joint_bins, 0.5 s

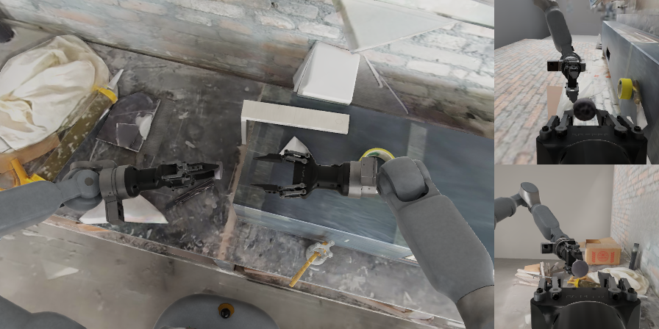R joints -115 -44 64 96 106 19 -63, 435 -34 449, -9 98 -17, 100 9 -1, 55. L joints 103 28 -37 -120 10 -25 -44, 426 55 420, 33 -94 8, -3 -9 -99, 37. Camera 177 -73 1327, 29 7 -95, 22 -97 0

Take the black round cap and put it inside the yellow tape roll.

128 128 128 128 128 128 128 141 150 136 106 129 126 137 115 0
